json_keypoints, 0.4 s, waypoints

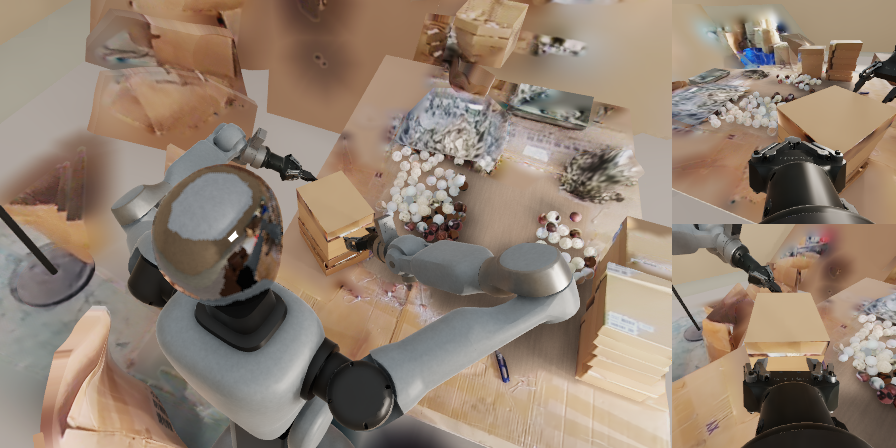R 489 71 210, 40 68 -61, 86 -50 0, 71. L 606 286 211, 41 -77 -49, -89 -47 -2, 0. Camera -228 -316 1273, 53 33 -78, 53 -85 0
{"right": {"points": [441.2, -11.3, 283.4, 449.5, 93.6, 209.8, 528.2, 47.6, 209.6]}, "left": {"points": [556.7, 378.2, 269.8, 597.6, 281.4, 210.9, 615.3, 290.7, 211.3]}}

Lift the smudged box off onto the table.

{"right": {"points": [448.2, -4.0, 283.5, 456.1, 100.6, 209.8, 534.3, 55.9, 209.8]}, "left": {"points": [547.2, 373.7, 269.5, 589.9, 277.9, 210.4, 607.4, 287.4, 211.0]}}
